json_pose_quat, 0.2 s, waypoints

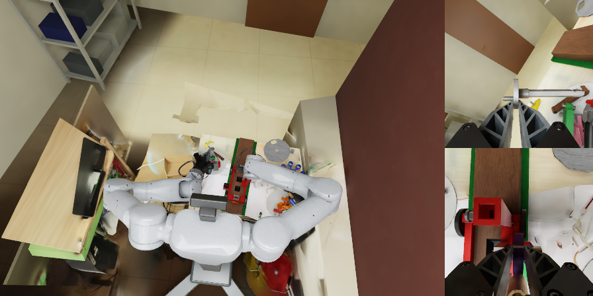R 388 -157 99, 28 -3 -96, -10 -99 0, 11. L 467 71 146, 94 -22 -25, -33 -50 -80, 5. Camera -155 -47 1355, 48 3 -88, 10 -99 2
{"right": {"position": [0.388, -0.157, 0.099], "rotation": [0.008, 0.989, -0.051, 0.140], "gripper": 0.011}, "left": {"position": [0.467, 0.071, 0.146], "rotation": [0.221, -0.652, 0.447, -0.571], "gripper": 0.005}}

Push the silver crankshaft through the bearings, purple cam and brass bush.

{"right": {"gripper": 0.000}, "left": {"position": [0.459, 0.076, 0.136], "rotation": [0.203, -0.689, 0.426, -0.549], "gripper": 0.000}}
